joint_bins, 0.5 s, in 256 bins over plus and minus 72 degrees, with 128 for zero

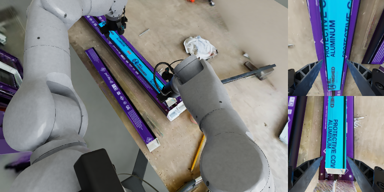R joints 5 -114 -34 -49 78 39 40, 368 268 49, -5 30 -95, 99 14 -1, 64. L joints 151 22 -105 -50 -19 -19 -56, 317 690 55, -2 21 -98, -99 -14 -1, 63. Camera 103 -13 735, 23 42 -88, 87 -49 0

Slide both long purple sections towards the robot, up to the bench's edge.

128 128 128 128 128 128 128 197 128 128 128 128 128 128 128 197
